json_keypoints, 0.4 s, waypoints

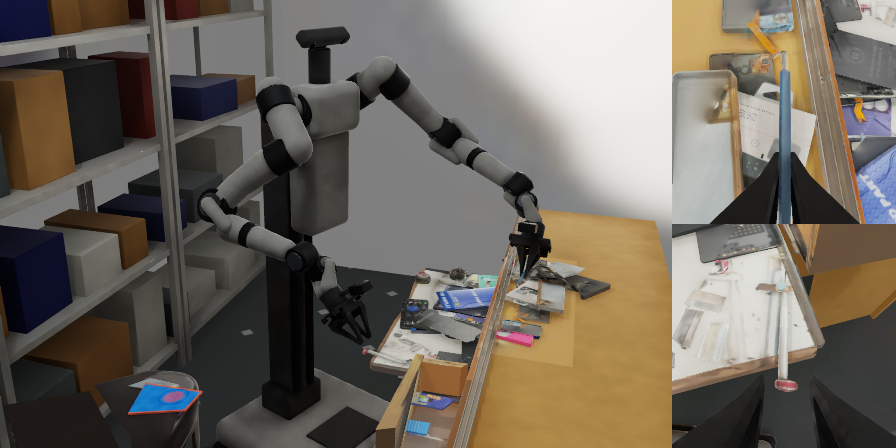R 394 -263 40, 74 7 -67, 10 -100 0, 32. L 602 128 131, 17 -64 -75, -97 -26 0, 7. Base. Camera 1297 -1429 862, -61 72 -34, 76 65 0
{"right": {"points": [304.8, -271.6, 120.7, 391.0, -237.1, 40.3, 396.0, -289.1, 40.4]}, "left": {"points": [581.5, 204.6, 220.6, 589.1, 124.1, 131.0, 615.5, 131.1, 131.1]}, "base": [0.0, 0.0, 0.000]}

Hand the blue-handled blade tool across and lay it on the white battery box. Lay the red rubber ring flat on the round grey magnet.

{"right": {"points": [307.7, -270.1, 119.2, 393.7, -234.9, 38.8, 398.9, -287.9, 38.8]}, "left": {"points": [584.4, 207.1, 219.6, 597.0, 127.3, 130.4, 616.3, 132.7, 130.6]}, "base": [-0.5, -0.2, 0.001]}
